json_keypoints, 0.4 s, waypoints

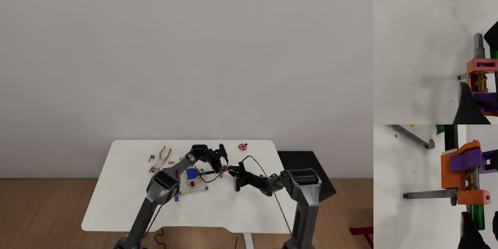R 400 -159 125, 65 59 -48, 55 8 83, 25. L 421 -95 149, 10 -54 -84, -98 -19 1, 30. Camera -49 76 1019, 67 2 -75, 1 -100 -2
{"right": {"points": [322.5, -229.5, 183.3, 388.0, -160.8, 106.6, 412.6, -157.1, 144.1]}, "left": {"points": [409.3, -29.9, 249.5, 396.8, -99.6, 149.5, 445.8, -89.9, 149.0]}}

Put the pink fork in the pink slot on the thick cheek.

{"right": {"points": [321.6, -231.7, 183.5, 386.6, -162.8, 106.3, 411.8, -159.1, 144.5]}, "left": {"points": [407.0, -19.4, 264.4, 394.4, -89.3, 164.5, 443.6, -79.6, 164.1]}}
